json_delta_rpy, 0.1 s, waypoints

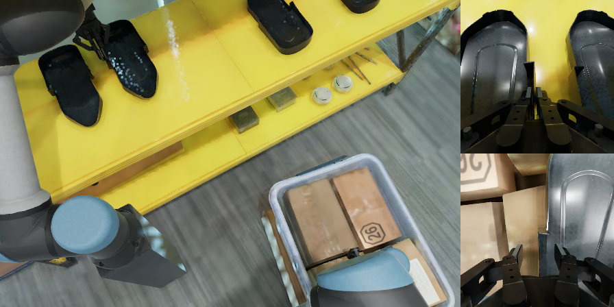R 560 -152 -169, -2 0 -100, -29 -96 0, 42. L 197 827 55, 0 -64 -77, -100 3 -2, 5. Camera 186 -28 1004, 19 33 -92, 87 -50 0

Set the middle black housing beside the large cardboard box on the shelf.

{"right": {"position": {"x": -0.9, "y": 0.3, "z": -8.7}, "rotation": {"roll": -0.2, "pitch": 0.1, "yaw": 0.1}, "grip": 0.03}, "left": {"position": {"x": -2.0, "y": -0.5, "z": -9.6}, "rotation": {"roll": -0.3, "pitch": 0.0, "yaw": 0.1}, "grip": 0.50}}
